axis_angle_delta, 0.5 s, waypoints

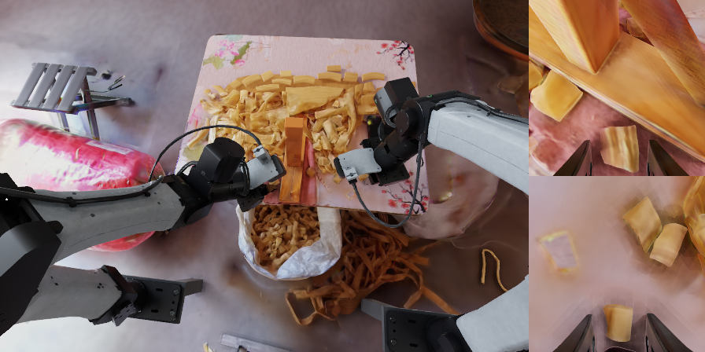R 316 -172 14, -8 15 -99, 93 37 -1, 33. L 279 49 19, 37 -61 -70, -86 -51 0, 35. Camera 90 10 611, 32 8 -94, 11 -99 -5

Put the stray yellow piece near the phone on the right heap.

right position: -0.1 0.0 0.0; rotation: -0.28 0.82 0.50 0.3; gripper: 1.2
left position: 0.0 0.0 0.0; rotation: -0.10 0.55 -0.83 0.3; gripper: 1.9
